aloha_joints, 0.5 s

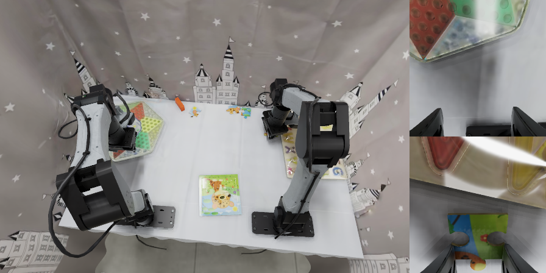R joints 3 113 73 -51 0 77, 349 -213 13, 0 0 -100, -96 -27 0, 38. L joints 21 76 61 -76 0 21, 189 306 131, -2 0 -100, 0 -100 0, 55. Camera -120 20 827, 47 3 -88, 6 -100 0
[0.374, 1.319, 1.069, -1.335, -0.004, 0.375, 0.56, 0.047, 1.973, 1.282, -0.887, 0.003, 1.342, 0.39]

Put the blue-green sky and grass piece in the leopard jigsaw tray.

[0.374, 1.319, 1.069, -1.335, -0.004, 0.375, 0.56, 0.358, 1.662, 1.108, -1.019, 0.000, 0.687, 0.35]
